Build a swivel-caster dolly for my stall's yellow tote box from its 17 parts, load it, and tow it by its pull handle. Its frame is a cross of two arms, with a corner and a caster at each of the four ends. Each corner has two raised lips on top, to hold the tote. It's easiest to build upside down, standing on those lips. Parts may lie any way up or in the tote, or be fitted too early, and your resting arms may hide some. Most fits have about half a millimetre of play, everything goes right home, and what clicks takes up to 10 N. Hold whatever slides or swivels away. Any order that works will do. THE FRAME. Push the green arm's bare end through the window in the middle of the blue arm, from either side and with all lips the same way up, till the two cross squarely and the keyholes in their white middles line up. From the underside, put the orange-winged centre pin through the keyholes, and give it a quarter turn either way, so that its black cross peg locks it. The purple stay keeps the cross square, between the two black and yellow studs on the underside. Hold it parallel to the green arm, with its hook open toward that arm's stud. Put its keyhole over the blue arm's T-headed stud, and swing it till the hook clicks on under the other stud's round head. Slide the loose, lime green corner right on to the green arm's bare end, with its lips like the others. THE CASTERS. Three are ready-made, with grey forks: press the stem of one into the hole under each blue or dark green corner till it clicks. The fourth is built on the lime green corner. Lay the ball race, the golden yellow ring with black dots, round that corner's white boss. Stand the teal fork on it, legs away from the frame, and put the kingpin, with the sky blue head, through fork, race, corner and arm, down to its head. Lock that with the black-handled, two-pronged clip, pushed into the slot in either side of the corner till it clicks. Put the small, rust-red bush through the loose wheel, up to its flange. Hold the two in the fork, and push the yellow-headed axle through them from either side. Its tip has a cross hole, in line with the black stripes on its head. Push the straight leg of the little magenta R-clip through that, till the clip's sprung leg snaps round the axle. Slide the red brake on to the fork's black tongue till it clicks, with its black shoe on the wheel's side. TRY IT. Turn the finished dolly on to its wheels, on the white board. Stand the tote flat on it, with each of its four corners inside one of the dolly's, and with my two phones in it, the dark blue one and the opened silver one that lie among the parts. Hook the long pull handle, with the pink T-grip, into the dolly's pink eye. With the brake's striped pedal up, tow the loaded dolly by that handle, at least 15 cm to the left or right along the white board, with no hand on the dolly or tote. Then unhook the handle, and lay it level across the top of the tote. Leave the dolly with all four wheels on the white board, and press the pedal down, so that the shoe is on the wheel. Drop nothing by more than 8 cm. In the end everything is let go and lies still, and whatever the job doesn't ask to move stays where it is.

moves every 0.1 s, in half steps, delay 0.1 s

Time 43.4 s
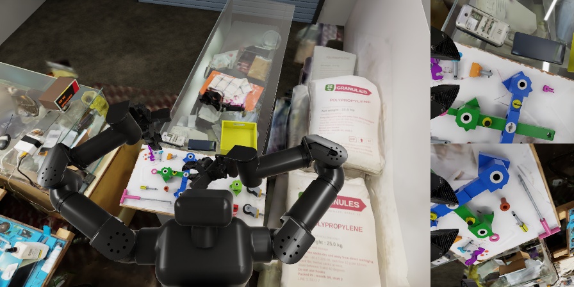C557 R474748377435572524451436559032e597681352 L444743405526596504510501400034e383691338

R496490540475522517500
R496492540473522514500
R495496542473522514500
R495498542473522516500e504538502
R498504540471522516500e502540502
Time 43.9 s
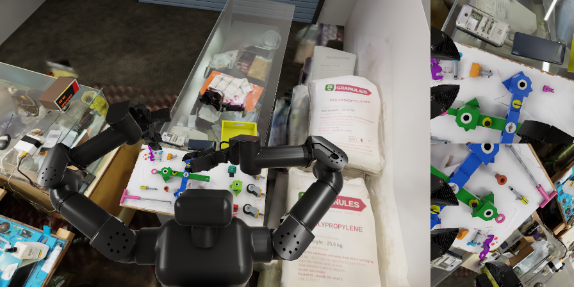C557 R473746386430569520473449581031e598688352 L444743405526596504510501401034e383691338

R496508540471520514500
R496512540473520512500
R496516540471520512500
R496520538471520514500
R496522540471520514500
